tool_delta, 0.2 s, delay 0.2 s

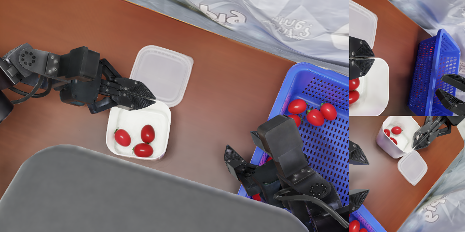R 119 925 102, -32 82 46, 87 7 49, 43. L -53 991 197, 80 58 -12, -14 -2 -99, 2. Camera 1081, 0 99 16, 100 0 0

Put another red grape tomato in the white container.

R437531457502483489501 L500500500500500500498
